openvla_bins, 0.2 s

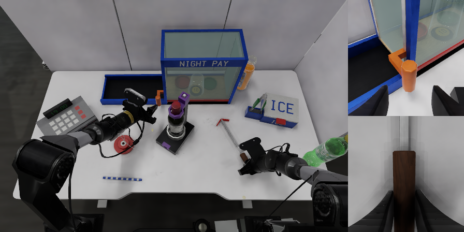R 290 189 848, -9 26 96, 92 -36 18, 20. L -94 -45 861, 50 -40 77, 82 50 -28, 43. Camera 855, -1 -47 -88

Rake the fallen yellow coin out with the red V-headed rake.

128 128 128 128 128 128 19 135 122 139 128 128 128 114
